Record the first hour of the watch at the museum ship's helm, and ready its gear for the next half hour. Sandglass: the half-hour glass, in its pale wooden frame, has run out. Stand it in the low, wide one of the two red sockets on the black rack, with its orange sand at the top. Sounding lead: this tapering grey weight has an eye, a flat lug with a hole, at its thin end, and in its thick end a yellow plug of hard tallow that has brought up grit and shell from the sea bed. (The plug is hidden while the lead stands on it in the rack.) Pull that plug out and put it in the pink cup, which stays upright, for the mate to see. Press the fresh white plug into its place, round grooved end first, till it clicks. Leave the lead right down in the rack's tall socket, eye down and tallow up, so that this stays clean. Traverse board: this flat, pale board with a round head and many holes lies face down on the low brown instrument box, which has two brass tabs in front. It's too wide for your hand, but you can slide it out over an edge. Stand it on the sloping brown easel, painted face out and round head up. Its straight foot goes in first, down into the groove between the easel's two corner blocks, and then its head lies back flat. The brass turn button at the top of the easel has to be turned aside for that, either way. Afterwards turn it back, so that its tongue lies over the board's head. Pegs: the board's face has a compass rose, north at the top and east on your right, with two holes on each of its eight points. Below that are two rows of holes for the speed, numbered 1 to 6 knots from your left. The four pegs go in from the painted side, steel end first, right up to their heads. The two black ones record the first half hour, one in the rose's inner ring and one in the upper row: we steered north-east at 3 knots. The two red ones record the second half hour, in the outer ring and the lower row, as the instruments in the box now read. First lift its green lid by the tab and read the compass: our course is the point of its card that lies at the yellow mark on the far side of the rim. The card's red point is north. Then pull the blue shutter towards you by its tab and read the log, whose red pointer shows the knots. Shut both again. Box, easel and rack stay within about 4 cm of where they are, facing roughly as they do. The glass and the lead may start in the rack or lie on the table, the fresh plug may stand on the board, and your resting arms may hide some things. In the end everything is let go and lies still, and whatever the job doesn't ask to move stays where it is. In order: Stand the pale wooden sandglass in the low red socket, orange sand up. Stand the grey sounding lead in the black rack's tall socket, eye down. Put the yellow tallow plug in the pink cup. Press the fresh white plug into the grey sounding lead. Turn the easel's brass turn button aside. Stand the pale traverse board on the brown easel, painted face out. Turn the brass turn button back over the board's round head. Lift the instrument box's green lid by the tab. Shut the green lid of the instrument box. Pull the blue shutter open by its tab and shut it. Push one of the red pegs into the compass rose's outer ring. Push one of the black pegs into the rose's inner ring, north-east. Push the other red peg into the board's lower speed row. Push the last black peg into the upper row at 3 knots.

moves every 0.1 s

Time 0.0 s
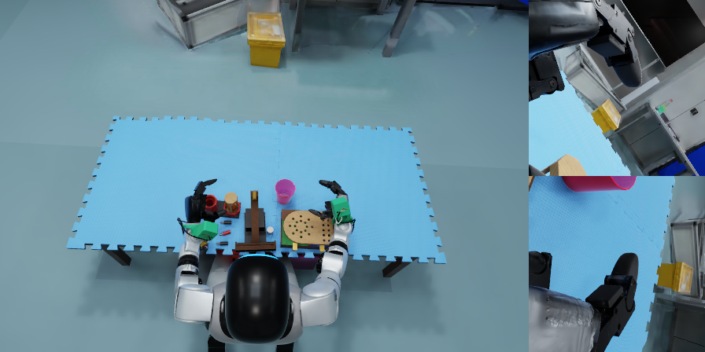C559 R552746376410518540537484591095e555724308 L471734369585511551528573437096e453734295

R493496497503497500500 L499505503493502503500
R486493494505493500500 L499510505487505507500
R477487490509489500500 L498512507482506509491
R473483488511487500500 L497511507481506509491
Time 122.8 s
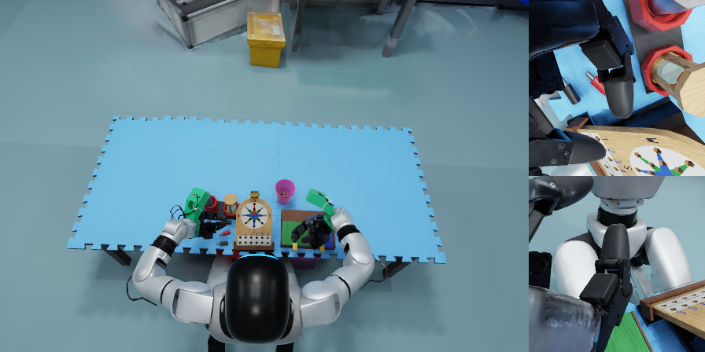C559 R534738333441481422437571530031e568709309 L475748353597522506520435426026e432714300

R505501510522491497506 L516468507516506514500
R505501510522491497505 L514471513517504515500
R503500507515494498505 L513478518518502515500
R501500504508497499505 L513483520518502514500
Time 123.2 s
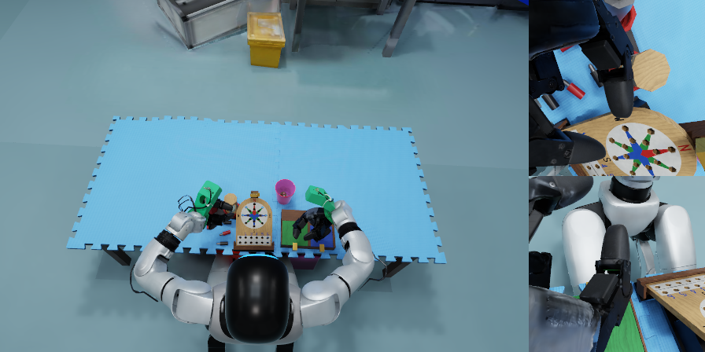C559 R536738335448500415436566539032e568708309 L480738357593537507524455414026e433712304

R500499502503500499505 L512487519518501515500
R500499502502500499505 L511488518518500516500
R500499501501500500505 L511488516518500516500
R500499501500500500505 L511488515518500516500
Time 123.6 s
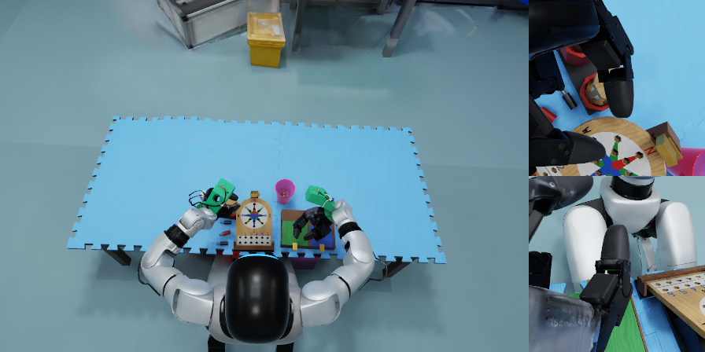C559 R536738336448501415436566540032e568707309 L485734363585550515529479407026e437712308

R500499501500500500505 L510489513518501516500
R500500500500500500505 L510489512518501517500
R499500500500500500505 L509489510517502518500
R499500500500500500505 L510490508517502518500
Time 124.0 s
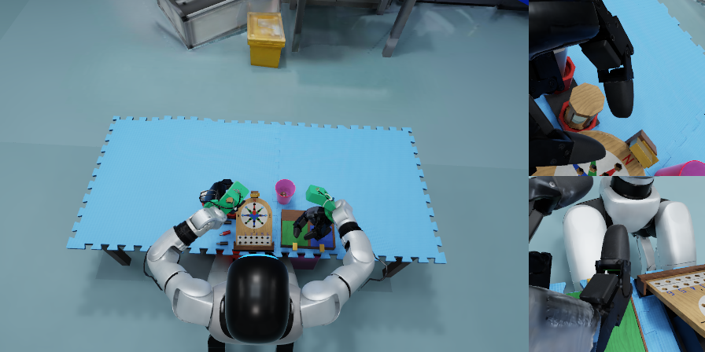C559 R536738336447502415437566540032e568707309 L488731367575561524528503404026e440711312

R499500500500500500505 L509492506517502518500
R499500500500499500505 L510493504517502518500
R500500500500499500505 L509493503517502518500
R500500500500500500505 L510494501517502518500
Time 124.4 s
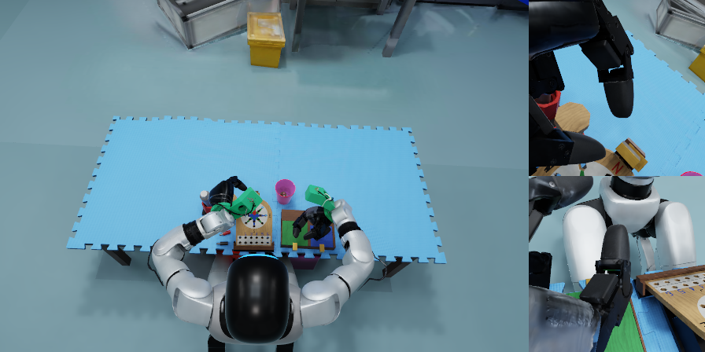C559 R536738336448502415436566540032e568708309 L491729368563570534522526406026e443710315

R501500500500500500505 L509497500517501519500
R501500500500500500505 L508499499516501519500
R501500500500500500505 L506501499516500519500
R501500500500500500505 L506502500516500519500
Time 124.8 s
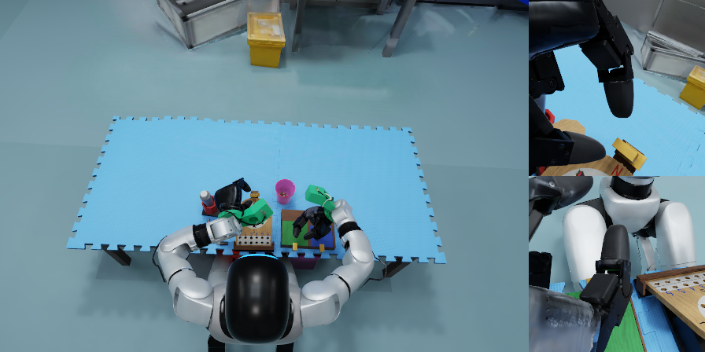C559 R536738336448502415436566540032e568708309 L494730367550574544514543411026e446711316

R500500500500500500505 L506504501516500520500
R500500500500500500505 L505504502516499521500
L503505504512499516500
L502504506508499511500
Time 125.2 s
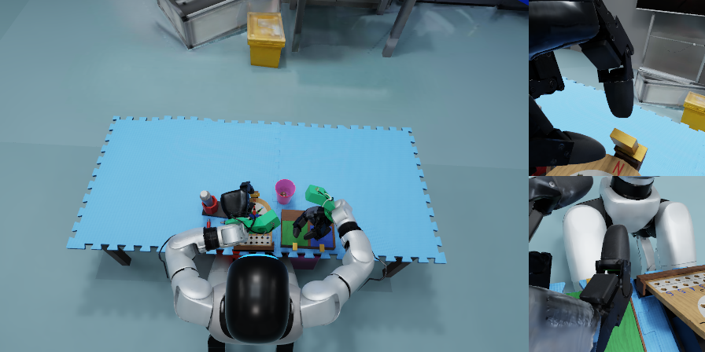C559 R536738336448502415436566540032e568708309 L496732367533576556502559419026e451713318

L501503507506499507500e508507499
L504503507506499505500e509509499
L503502507506499505500
L501500507505499504500
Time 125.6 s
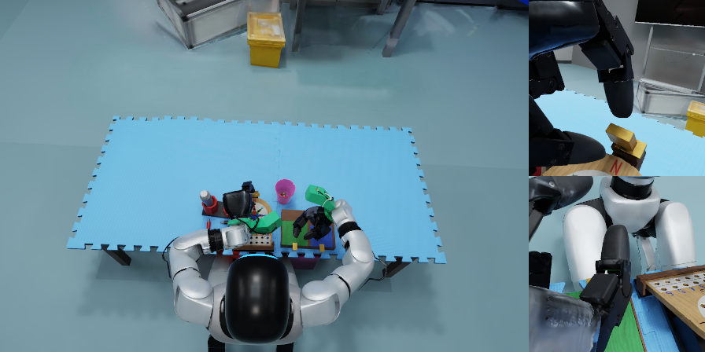C559 R536738336448502415436566540032e568708309 L496735368528575560500563422026e454715317

L502500503503500503500
L503497502503501501500
L503496501503501501500
L503496501503501500500
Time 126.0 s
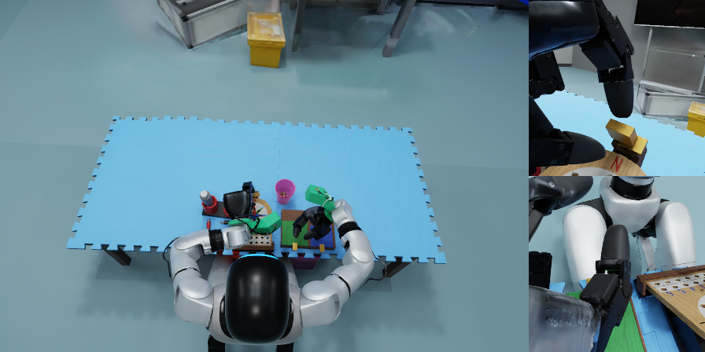C559 R536738336448502415436566540032e568708309 L496735369527575560499563422026e454715317

L502496502
L502496501
L501498501
hold
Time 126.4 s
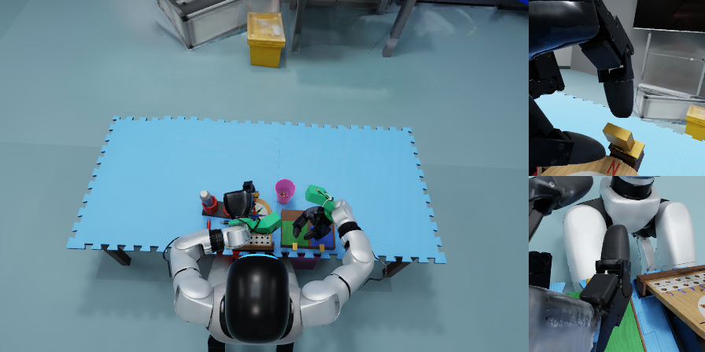C559 R536738336448502415436566540032e568708309 L497734369527574562498565424026e454715318

hold
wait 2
L501502502
L502504504
L503506505500499500500
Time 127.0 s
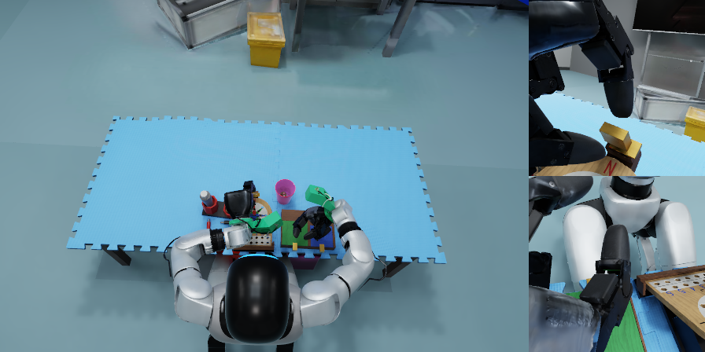C559 R536738336448502415436566540032e568708309 L497735370527573562499565424026e455715318

L502507504
L501506504
L501506503
L501505502
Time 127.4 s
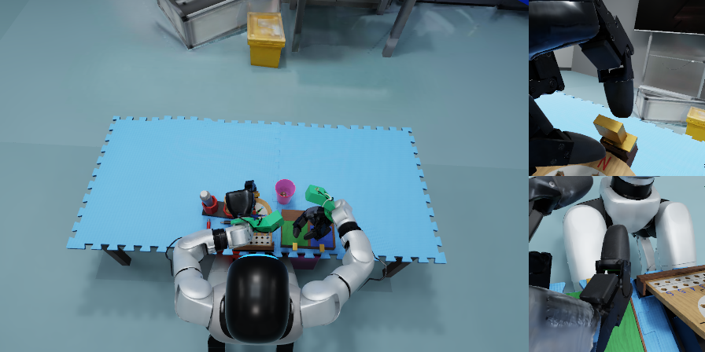C559 R536738336448502415436566540032e568708309 L498737371527573563499565424026e456716318

L501503501
L500502500499500500471
L500501500499500500471
L500501499499500500481
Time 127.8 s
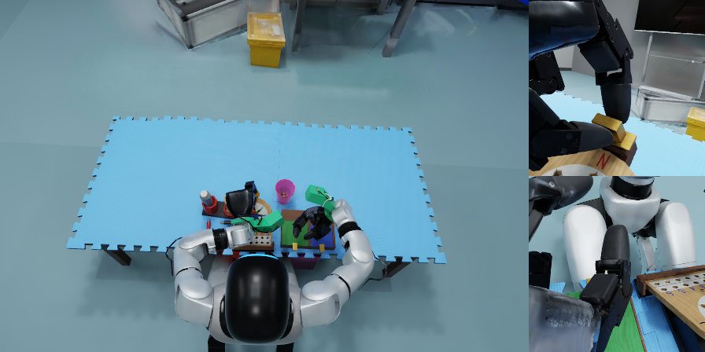C559 R536738336448502415436566540032e568708309 L498737371526573563499566424008e457716318

L500501499499500500495e501504498
L500501499499500500495
L500501500499499500495
hold
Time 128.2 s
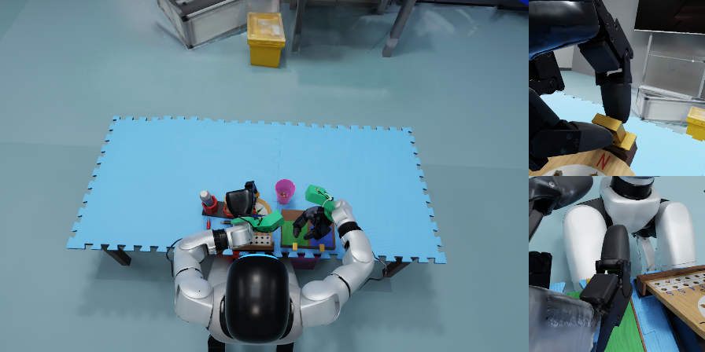C559 R536738336448502415436566540032e568708309 L498737371526573563499565424009e457717317

hold
hold
hold
L499501500500504503494
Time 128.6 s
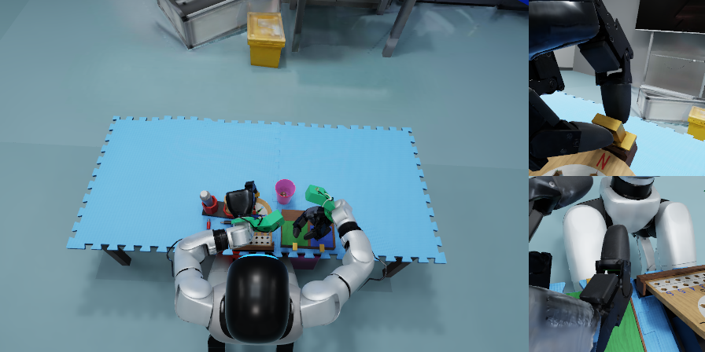C559 R536738336448502415436566540032e568708309 L498737371526573563499565424009e457716318

L499500500500509507494
L501500500499512510494
L501501500499513511494
L501501500500513511494
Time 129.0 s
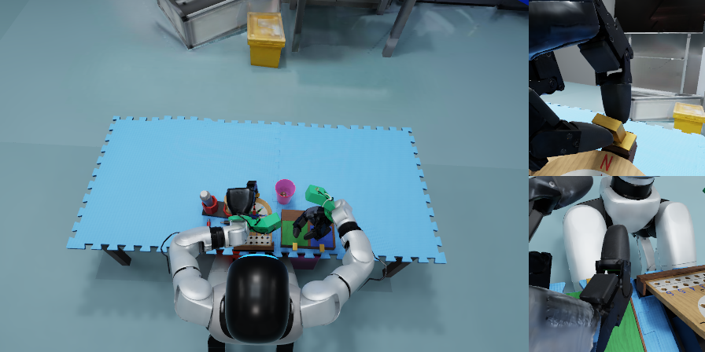C559 R536738336448502415436566540032e568708309 L498737372526577559483564425009e454712319

L501501500500513511494
L500501500500513511494
L500501500500513511494
L500500500500513511494
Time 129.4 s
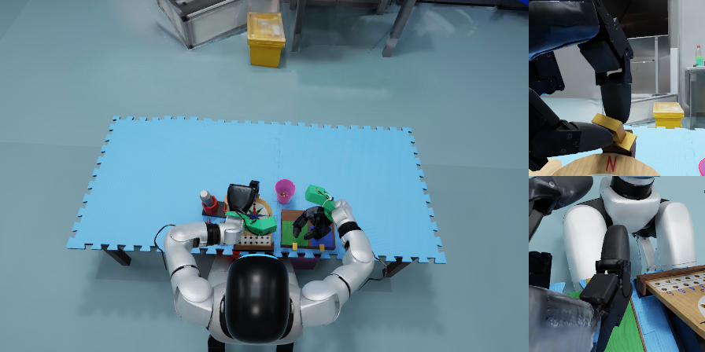C559 R536738336448502415436566540032e568708309 L498737372525580555464561429009e451706321

L500500500500513512494
L500500500500513512494
L499500500500513512494
L500500500500514512494
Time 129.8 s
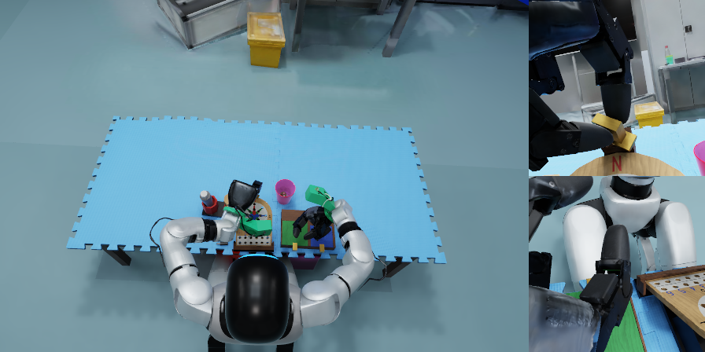C559 R536738336448502415436566540032e568708309 L498736372522583552446554436009e450700322

L500501501500514512494
L500500501500514512494
L500500502500514512494
L500500501500515513494
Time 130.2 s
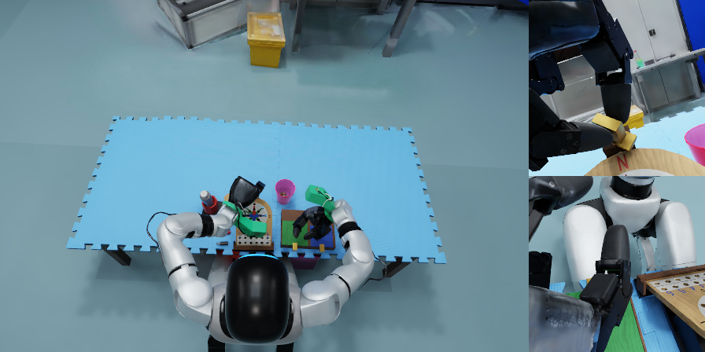C559 R536738336448502415436566540032e568708309 L498736372518586548429545447009e449695323

L500500501500515513494
L500500501500515513494
L500500501500515513494
L500500502499515513494
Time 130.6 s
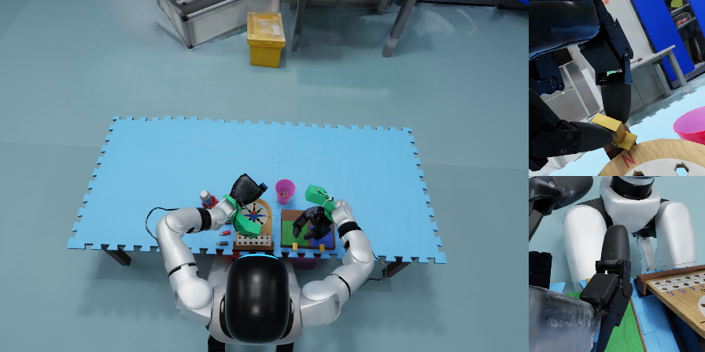C559 R536738336448502415436566540032e568708309 L499736372513588546414533461009e450690323

L499500502499514513494
L499500502499514512494
L500500501499514512494
L500500501500514512494
